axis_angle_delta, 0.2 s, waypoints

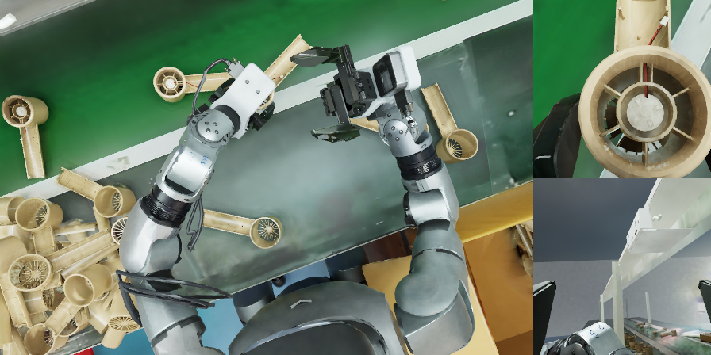R 292 -86 299, 10 74 66, 100 -7 -7, 80. L 361 -44 87, 37 -58 -72, -88 -46 -8, 58. Camera 222 -10 699, -1 0 -100, -33 -94 0

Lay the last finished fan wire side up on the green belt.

right position: -0.1 0.0 -0.1; rotation: -0.81 0.10 0.57 0.7; gripper: 8.0
left position: 4.2 -1.5 0.5; rotation: -0.08 -0.36 0.93 8.6; gripper: 3.7
